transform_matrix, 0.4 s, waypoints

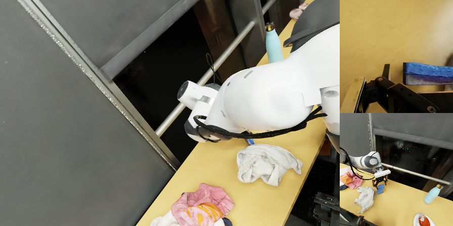R 641 -112 83, -29 -32 -90, -73 68 -1, 88. Camera 310 365 743, 69 -44 -58, -72 -52 -46
matrix: -0.616 -0.734 -0.286 0.641 -0.661 0.679 -0.319 -0.112 0.429 -0.008 -0.903 0.083; gripper: 0.088

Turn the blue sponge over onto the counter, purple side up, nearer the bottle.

matrix: -0.613 -0.735 -0.289 0.639 -0.667 0.678 -0.310 -0.108 0.424 0.002 -0.906 0.086
